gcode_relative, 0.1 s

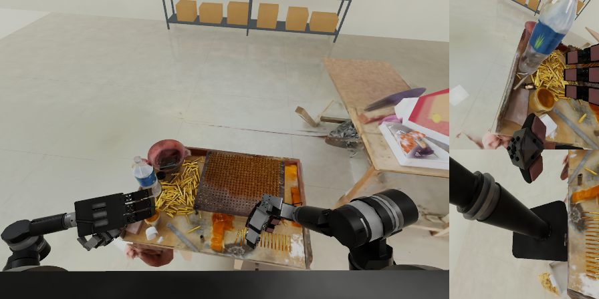R 295 -98 239, 9 90 -44, -5 -43 -90, 117, tips -38 84 168, 68 210 227, 66 238 202, 65 257 170. L 418 344 122, -31 -56 -77, -86 52 -3, 85, tips -27 -96 160, -3 -185 191, -9 -207 164, -8 -225 135. Base. Camera 110 2 893, 64 -1 -77, 0 -100 1

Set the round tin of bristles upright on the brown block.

T2 G91 G1 X3.0 Y-3.4 Z-5.2 A0.0 B0.0 C0.0 S83.9
M100 (base) 0.1 -0.2 0.1
